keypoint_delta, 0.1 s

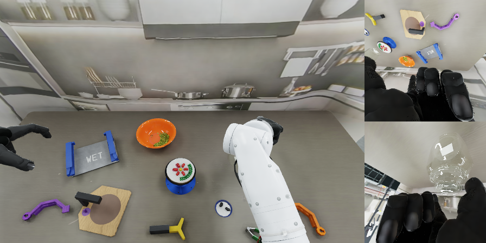R 248 521 443, -17 94 30, -87 1 -50, 79, tips -45 -110 179, -50 -209 178, -13 -137 112, 1 -131 102, 13 -132 90. L -359 385 260, 62 78 -5, -25 27 93, 94, tips -39 102 184, -38 216 180, 2 139 117, 13 138 106, 27 128 86. Camera 696, 0 70 71, 100 1 0

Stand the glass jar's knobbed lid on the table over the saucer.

R500520498503502499495500495t500500500i501501500 L500500500500500500500500500t500500500
